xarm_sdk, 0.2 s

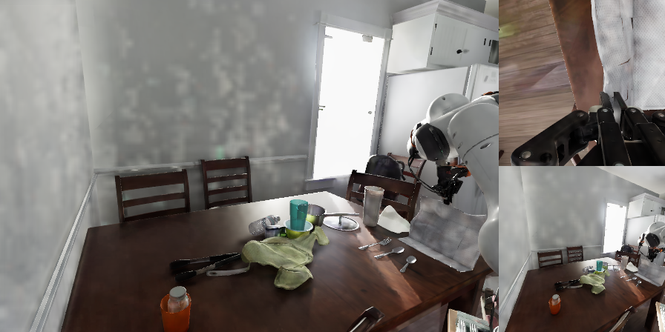R 761 127 221, 15 -16 -97, -74 63 -22, 9. Camera -576 183 574, 78 59 -21, 61 -79 3
arm.set_servo_cartesian([760.5, 126.7, 221.1, -167.1, -1.4, -130.5])
arm.set_gripper_position(84)

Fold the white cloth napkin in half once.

arm.set_servo_cartesian([779.3, 121.4, 178.1, -162.0, -0.5, -130.5])
arm.set_gripper_position(0)
